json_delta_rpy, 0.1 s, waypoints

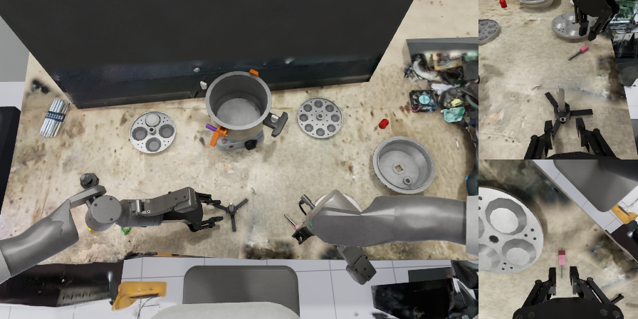R 268 -148 47, 8 7 -99, -69 72 -1, 19. L 309 55 46, 12 -86 -50, -99 -14 0, 32. Camera 146 0 849, 34 0 -94, 0 -100 0

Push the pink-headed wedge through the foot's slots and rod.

{"right": {"position": {"x": 0.4, "y": 0.3, "z": 0.1}, "rotation": {"roll": 0.3, "pitch": 0.3, "yaw": -0.2}, "grip": 0.27}, "left": {"position": {"x": 1.0, "y": -2.9, "z": -3.9}, "rotation": {"roll": -0.1, "pitch": -0.6, "yaw": -0.1}, "grip": 0.43}}
